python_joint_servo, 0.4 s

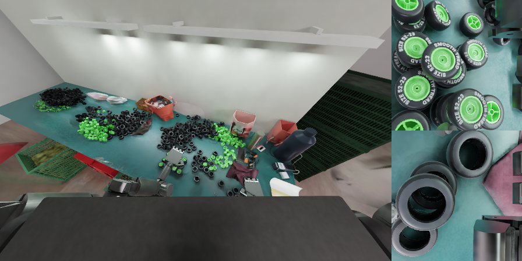R joints -120 90 -128 62 52 66 125, 269 -374 51, 0 0 -100, -77 64 0, 64, tips -59 -56 143, -76 -128 142, -53 -148 141, -6 -90 64. L joints -102 -110 -166 -4 -92 -66 35, 476 132 117, 0 1 -100, 100 8 0, 63, tips -59 76 134, -68 144 127, -48 174 130, -11 105 32. Torso joints 214. Base. Camera 59 -1 947, 66 -1 -75, 0 -100 0
right.servo_j([-2.092, 1.571, -2.237, 1.086, 0.914, 1.150, 2.179])
right.gripper.move(0.064)
right.move_thumb(-0.059, -0.056, 0.143)
right.move_index(-0.076, -0.128, 0.142)
right.move_middle(-0.053, -0.148, 0.141)
right.move_ring(-0.006, -0.090, 0.064)
left.servo_j([-1.786, -1.912, -2.889, -0.065, -1.614, -1.159, 0.610])
left.gripper.move(0.063)
left.move_thumb(-0.059, 0.076, 0.134)
left.move_index(-0.068, 0.144, 0.127)
left.move_middle(-0.048, 0.174, 0.130)
left.move_ring(-0.011, 0.105, 0.032)
torso.move(0.214)
base.move(0.000, 0.000, 0.000)

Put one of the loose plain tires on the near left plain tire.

right.servo_j([-2.133, 1.553, -2.236, 1.194, 0.929, 1.112, 2.120])
right.gripper.move(0.057)
right.move_thumb(-0.059, -0.060, 0.141)
right.move_index(-0.072, -0.121, 0.139)
right.move_middle(-0.049, -0.141, 0.138)
left.servo_j([-1.797, -1.927, -2.889, -0.066, -1.624, -1.148, 0.616])
left.gripper.move(0.057)
left.move_thumb(-0.058, 0.080, 0.131)
left.move_index(-0.065, 0.137, 0.125)
left.move_middle(-0.045, 0.166, 0.129)
torso.move(0.200)
